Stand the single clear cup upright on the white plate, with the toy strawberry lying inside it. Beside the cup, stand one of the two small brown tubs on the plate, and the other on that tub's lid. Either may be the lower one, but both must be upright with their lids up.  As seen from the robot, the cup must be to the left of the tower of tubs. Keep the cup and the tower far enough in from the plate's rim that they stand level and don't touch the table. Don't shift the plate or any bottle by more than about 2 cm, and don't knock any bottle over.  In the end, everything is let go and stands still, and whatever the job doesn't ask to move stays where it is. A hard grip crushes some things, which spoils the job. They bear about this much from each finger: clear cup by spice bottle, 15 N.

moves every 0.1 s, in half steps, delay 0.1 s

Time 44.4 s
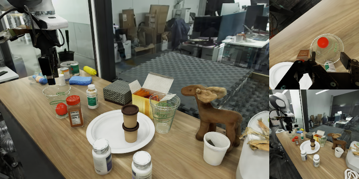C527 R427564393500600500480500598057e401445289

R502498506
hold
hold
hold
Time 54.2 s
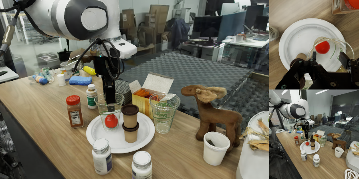C527 R477579375500600500480500598048e417452292

R506506502
R506504502
R506502502
R506502502
R506502502
R506502502
R506502502
R504502502
R504502502
R502504502
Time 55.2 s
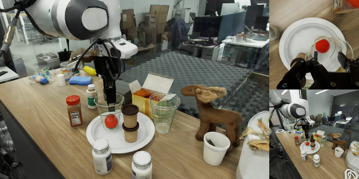C527 R478579375500600500480500598048e417452292

R500504502
R498504502
hold
hold
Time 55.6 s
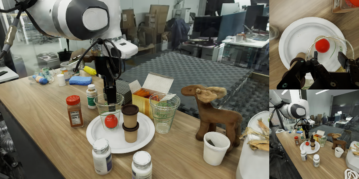C527 R478579376500600500480500598048e417453293

hold
hold
hold
hold
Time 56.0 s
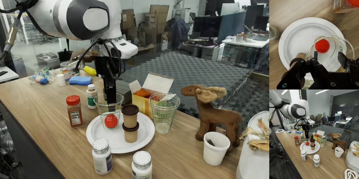C527 R478579376500600499480501598048e417453292

R500478498
R500454498
R500412498
R498374496
R496366494502498498535
R492372492502498498535
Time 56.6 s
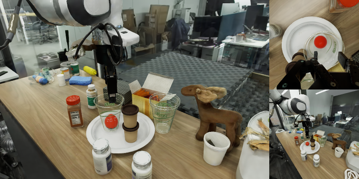C527 R479567377500600499481501598051e415450290

R490406490502498500532
R492436490500498500523
R494466490500498500515
R496486492500498500506
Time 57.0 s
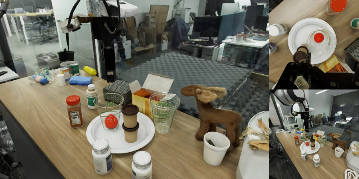C527 R478555377500600500480500598079e412446286

R496494494
R496496494
R496496494
R498496494
R498496494
R498496494
R496498494
R496500494
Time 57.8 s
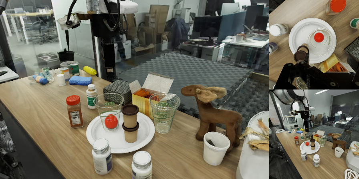C527 R478553376500600500480500598082e412446285

R496502496
R498502496
hold
hold
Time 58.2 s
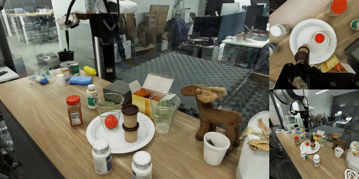C527 R477553376500600499480501598082e411446284

hold
hold
R502500504
R502500504
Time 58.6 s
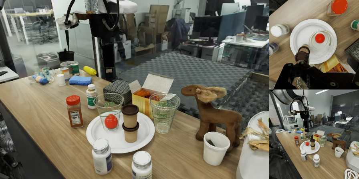C527 R477553375500600499479501598082e411446284

R502500504
R502500504
R502500504
R502500504
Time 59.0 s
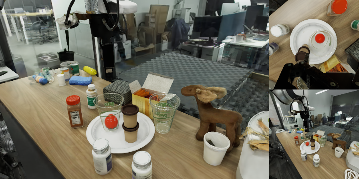C527 R477553375500600499479501598082e411446284

hold
hold
hold
hold
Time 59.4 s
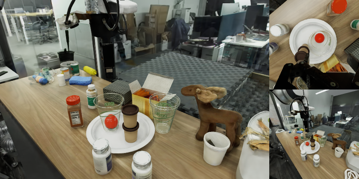C527 R477553376500600500479500598082e411446284

done
